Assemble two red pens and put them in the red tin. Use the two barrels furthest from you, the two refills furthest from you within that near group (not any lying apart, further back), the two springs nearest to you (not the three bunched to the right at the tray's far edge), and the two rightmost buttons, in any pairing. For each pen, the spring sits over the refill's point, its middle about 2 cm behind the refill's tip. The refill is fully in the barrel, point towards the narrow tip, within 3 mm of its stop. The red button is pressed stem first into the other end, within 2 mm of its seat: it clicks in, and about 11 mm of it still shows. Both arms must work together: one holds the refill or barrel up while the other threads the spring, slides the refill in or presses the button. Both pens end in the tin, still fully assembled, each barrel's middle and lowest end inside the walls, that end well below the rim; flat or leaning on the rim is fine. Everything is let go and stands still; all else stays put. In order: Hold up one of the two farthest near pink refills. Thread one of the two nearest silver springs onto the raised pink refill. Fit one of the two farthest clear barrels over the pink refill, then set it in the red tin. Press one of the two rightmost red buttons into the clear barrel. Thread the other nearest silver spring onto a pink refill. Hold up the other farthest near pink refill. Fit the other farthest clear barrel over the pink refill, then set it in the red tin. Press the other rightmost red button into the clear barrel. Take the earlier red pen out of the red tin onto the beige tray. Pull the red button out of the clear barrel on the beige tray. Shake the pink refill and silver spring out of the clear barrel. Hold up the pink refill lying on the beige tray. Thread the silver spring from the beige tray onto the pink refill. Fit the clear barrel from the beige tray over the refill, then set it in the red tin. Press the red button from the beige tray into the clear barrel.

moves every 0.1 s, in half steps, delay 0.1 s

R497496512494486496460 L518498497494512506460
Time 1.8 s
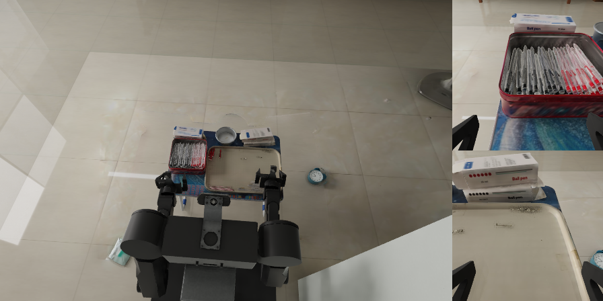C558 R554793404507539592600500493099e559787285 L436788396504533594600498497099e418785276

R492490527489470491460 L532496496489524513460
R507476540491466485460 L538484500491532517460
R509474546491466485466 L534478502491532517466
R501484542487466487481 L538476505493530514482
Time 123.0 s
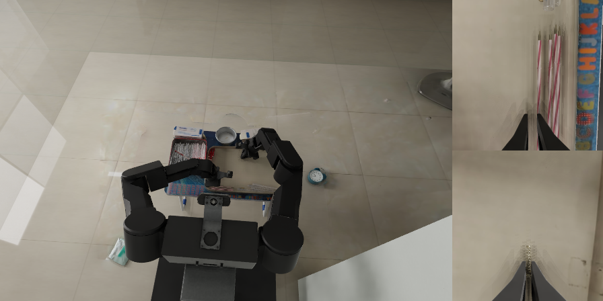C558 R520806429449586494487499599005e564724376 L490806389533594497494499400008e402743370

L501476512
L501480510
L502486506
L502492504
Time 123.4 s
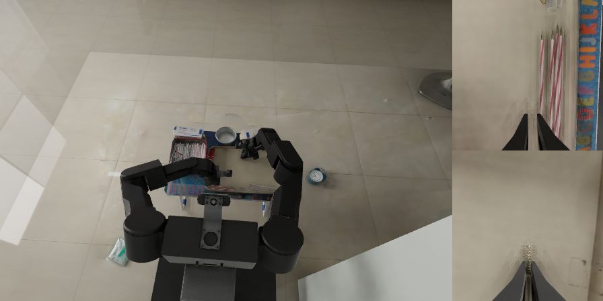C558 R520806429449586494487499599005e564724376 L490804390534594498494500400008e401742370

L500496504
L500496502
hold
hold
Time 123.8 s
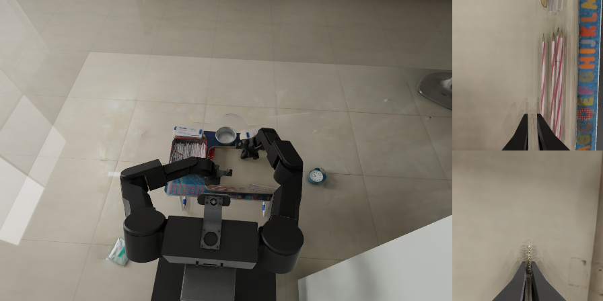C558 R520806429449586494487499599005e564724376 L490803390534594498494500400008e401742370

hold
L500506500500500500519
L502512500500500500519
L500516500500498500511
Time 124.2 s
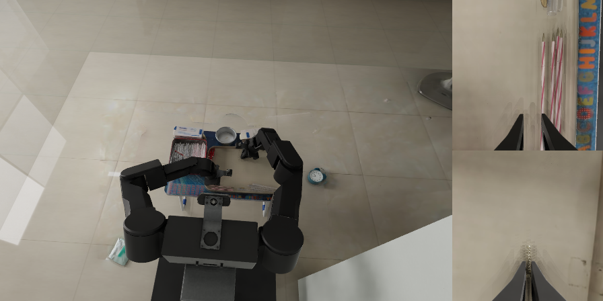C558 R520806429449586494487499599005e564724376 L490803390535594498494500400025e401742370

L500518496
L498520498
L496524496
L496526494
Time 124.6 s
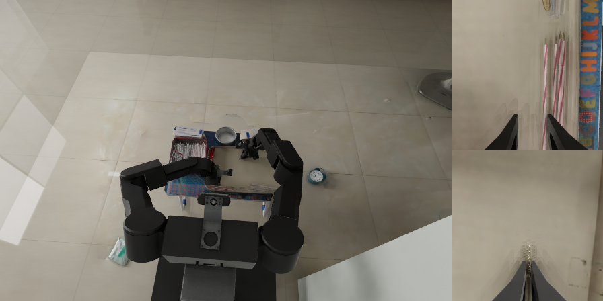C558 R520806429449586494487499599005e564724376 L491803391536593499495501400026e401742370

L497526492
L497524492
L499522492
L499520492
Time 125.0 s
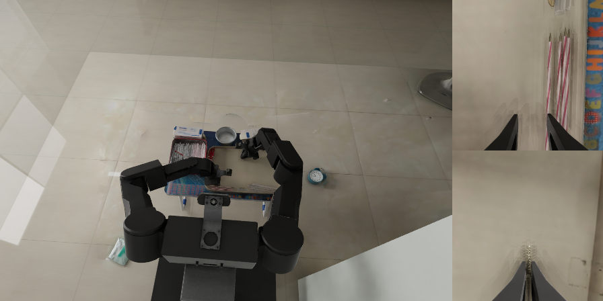C558 R520806429449586494487499599005e564724376 L490804391536593499496501400026e401742370

L499518492
L499516492
L501516490
L501516490
L499514492
